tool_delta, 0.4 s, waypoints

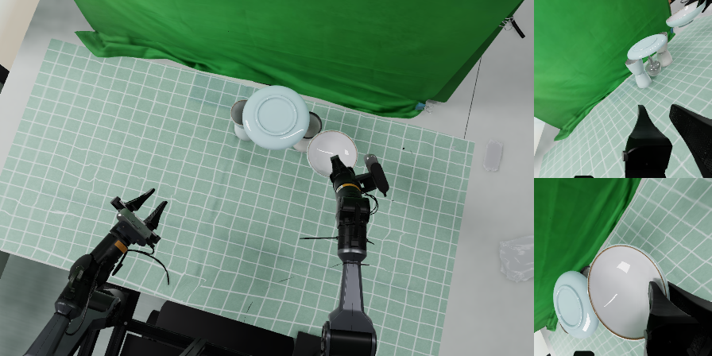R 192 1118 226, 7 85 53, 42 46 -79, 11. L -269 1088 156, 56 31 77, 61 48 -63, 36. Camera 1299, 0 98 19, 100 0 0

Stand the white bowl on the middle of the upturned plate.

R449334491521501487489 L500500500500500500501
